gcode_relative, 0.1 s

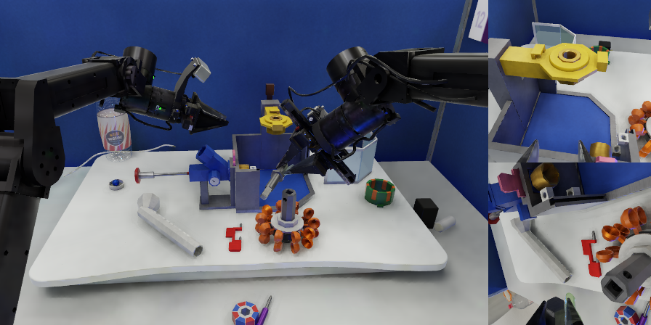R 350 -78 149, 32 64 -70, -25 -65 -72, 12. L 503 27 174, 13 -93 -34, -99 -14 0, 28. Camera -209 29 465, 88 -6 -48, -7 -100 0

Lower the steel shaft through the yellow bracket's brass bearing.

T1 G91 G1 X7.1 Y-0.3 Z6.5 A0.2 B-3.7 C2.0 S0.0
T2 G91 G1 X0.0 Y0.0 Z0.0 A0.0 B0.0 C0.0 S28.6
